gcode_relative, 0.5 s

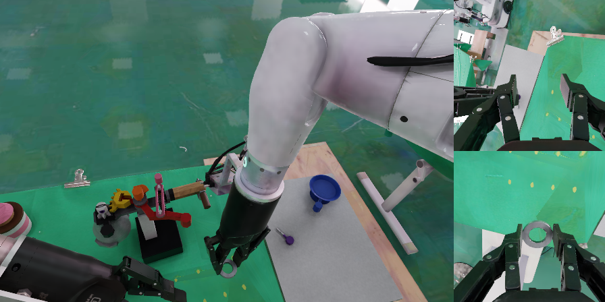R 396 -128 213, -12 15 -98, 19 -97 -17, 37. L 329 -18 258, -27 -80 -54, -33 60 -73, 53. Camera 220 -48 763, 63 -19 -75, -20 -98 7

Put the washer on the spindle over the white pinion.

T1 G91 G1 X0.0 Y0.0 Z0.0 A0.0 B0.0 C0.0 S24.0
T2 G91 G1 X10.7 Y-13.3 Z-5.0 A0.1 B14.5 C14.9 S54.3
